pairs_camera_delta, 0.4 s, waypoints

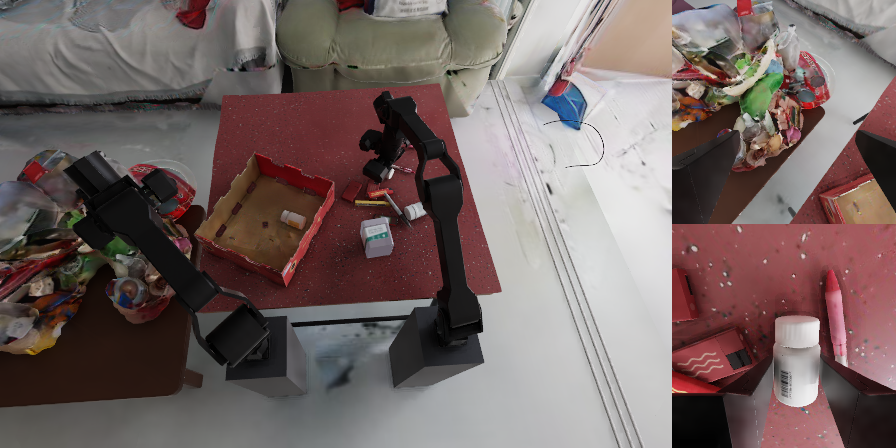R 146 -164 1069, -4 46 89, 56 -73 40, 30. L -436 -36 750, -49 -8 87, 70 -64 33, 86. Camera 879, -1 -49 -87

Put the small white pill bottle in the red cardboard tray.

R: position x=+0 y=-13 z=-24 rotation rx=+0.4 ry=-0.3 rz=+0.1 grip=-30 | L: position x=+0 y=+0 z=+0 rotation rx=-0.1 ry=+0.1 rz=+0.0
